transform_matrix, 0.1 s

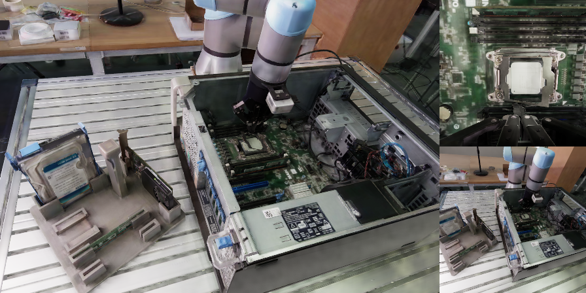R 292 -13 51, -11 0 -99, 0 -100 0, 0. Camera 751 -300 512, -64 29 -71, 31 94 11
matrix: 0.994 -0.002 -0.110 0.292 -0.002 -1.000 0.005 -0.013 -0.110 -0.005 -0.994 0.051; gripper: 0.000

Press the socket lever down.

matrix: 0.994 -0.002 -0.110 0.292 -0.001 -1.000 0.006 -0.012 -0.110 -0.005 -0.994 0.047
